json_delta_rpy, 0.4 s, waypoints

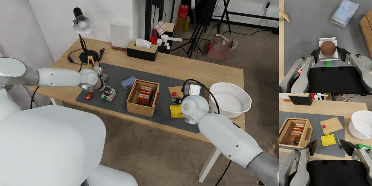R 586 -236 194, 66 8 -74, 12 -99 -1, 75. L 652 236 40, 46 -5 -88, -11 -99 0, 53. Camera -74 -188 968, 63 18 -75, 28 -96 0

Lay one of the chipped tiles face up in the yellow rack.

{"right": {"position": {"x": 0.1, "y": -0.1, "z": 0.2}, "rotation": {"roll": -0.1, "pitch": 0.0, "yaw": 0.0}}, "left": {"position": {"x": -2.3, "y": -0.8, "z": -2.8}, "rotation": {"roll": 0.2, "pitch": 0.0, "yaw": 0.1}, "grip": 0.66}}
